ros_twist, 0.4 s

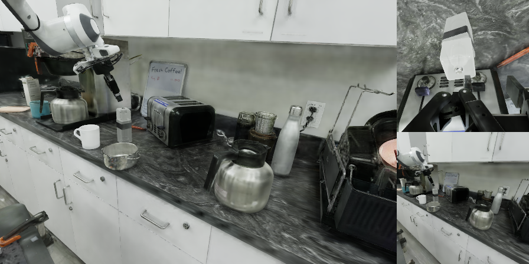R 563 327 194, 36 -12 -93, 34 94 1, 48. Camera 128 -471 379, 74 58 -35, 64 -76 9

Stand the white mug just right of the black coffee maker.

twist: {linear: {x: -0.217, y: 0.037, z: -0.084}, angular: {x: 0.04, y: 0.10, z: -0.23}}
gripper: {position: 0.088}
